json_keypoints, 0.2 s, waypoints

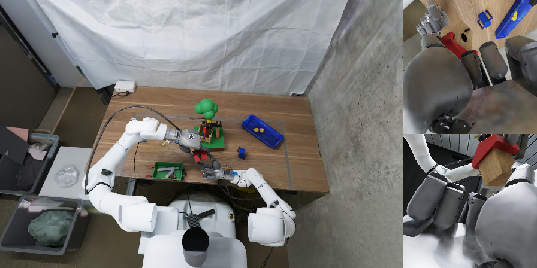R 369 18 230, 15 37 92, 32 -89 31, 59, tips -37 -132 237, -34 -203 238, -7 -141 131, 15 -145 126, 32 -145 125. L 370 38 280, 7 -27 -96, 31 -91 28, 59, tips -54 127 240, -54 198 240, -17 134 146, 1 139 144, 16 149 121. Camera -128 5 1299, 51 3 -86, 8 -100 2
{"right": {"points": [351.7, -26.5, 119.5, 356.5, 53.5, 217.3, 382.1, -17.4, 241.9], "thumb": [-36.9, -132.3, 236.9], "index": [-33.7, -203.2, 238.3], "middle": [-6.9, -141.1, 131.3], "ring": [15.2, -145.0, 126.2], "little": [31.6, -144.5, 124.8]}, "left": {"points": [360.8, 70.6, 395.7, 382.2, 2.3, 291.5, 357.3, 74.0, 269.4], "thumb": [-54.0, 127.4, 239.7], "index": [-53.9, 198.0, 239.6], "middle": [-17.5, 134.4, 145.9], "ring": [1.3, 138.7, 143.5], "little": [16.3, 149.2, 121.1]}}

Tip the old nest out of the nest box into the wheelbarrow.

{"right": {"points": [354.9, -19.5, 136.2, 359.0, 60.9, 234.2, 385.6, -12.8, 259.1], "thumb": [-36.8, -132.6, 236.8], "index": [-33.6, -202.7, 238.3], "middle": [-6.8, -141.0, 131.4], "little": [31.6, -144.5, 124.9]}, "left": {"points": [360.8, 70.6, 395.7, 375.3, 22.1, 285.4, 364.2, 54.2, 275.5], "thumb": [-54.0, 127.0, 239.7], "index": [-53.8, 197.7, 239.6], "ring": [1.3, 138.7, 143.6]}}
